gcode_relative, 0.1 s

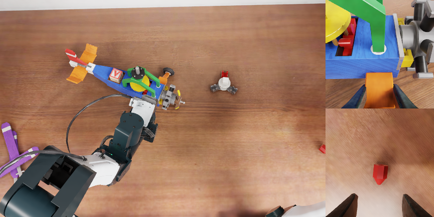R 205 -473 72, 24 26 -94, 75 -67 1, 45. L 341 57 62, 79 -35 -51, -41 -91 -1, 26. Camera 24 20 904, 36 0 -93, -3 -100 -1

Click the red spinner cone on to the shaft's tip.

T1 G91 G1 X1.7 Y1.2 Z-8.6 A0.2 B0.2 C-0.2 S45.9
T2 G91 G1 X0.0 Y0.0 Z0.0 A0.0 B0.0 C0.0 S0.0
